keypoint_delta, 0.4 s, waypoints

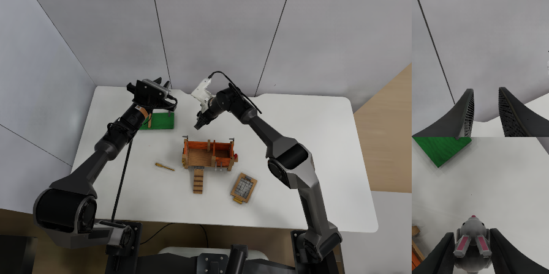R -8 823 465, -37 90 21, 57 4 82, 30. L -136 656 492, 40 23 89, 90 9 -42, 23. Camera 968, 1 91 42, 100 -1 0

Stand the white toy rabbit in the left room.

R478480409515505494507504488 L500500500504501498496500502
